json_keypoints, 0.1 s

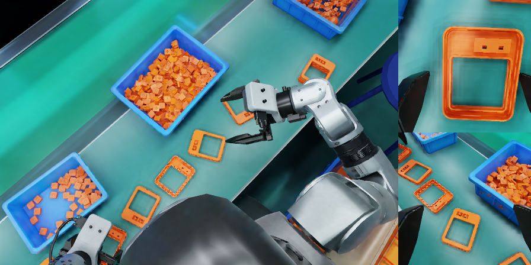R 207 -196 171, 53 69 -50, 79 -62 -1, 81. L 213 171 16, 12 -29 -95, -92 -39 1, 81. Camera 92 -10 776, 21 -20 -96, -68 -74 0
{"right": {"points": [143.6, -278.7, 231.0, 167.3, -165.1, 172.1, 246.7, -227.1, 170.7]}, "left": {"points": [198.3, 206.5, 129.8, 166.2, 151.5, 16.3, 259.1, 191.0, 15.8]}}

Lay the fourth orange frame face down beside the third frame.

{"right": {"points": [143.6, -278.6, 231.0, 167.2, -164.8, 172.2, 247.0, -227.2, 170.7]}, "left": {"points": [196.8, 212.7, 154.0, 165.7, 152.9, 42.4, 259.7, 192.0, 41.6]}}
